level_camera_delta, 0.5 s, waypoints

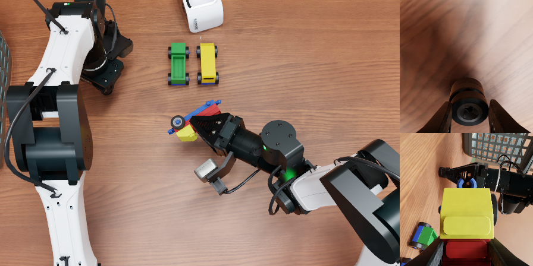R 9 801 303, -85 18 50, -21 -98 -1, 31. L -197 884 422, 0 100 -2, 87 -1 -49, 27. Camera 916, 2 94 33, 100 -2 0

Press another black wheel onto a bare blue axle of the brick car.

R500500500500500500469 L582413466506488491497
